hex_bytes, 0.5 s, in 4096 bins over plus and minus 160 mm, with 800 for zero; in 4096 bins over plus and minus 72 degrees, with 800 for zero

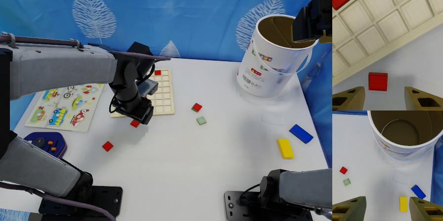R 289 253 344, 0 90 45, 100 1 -4, 43. L -94 511 322, 6 99 12, 89 1 -46, 38. Camera 554, -1 83 55, 100 1 0

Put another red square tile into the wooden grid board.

80080080080080080085C7E87D982E8037EB81897B
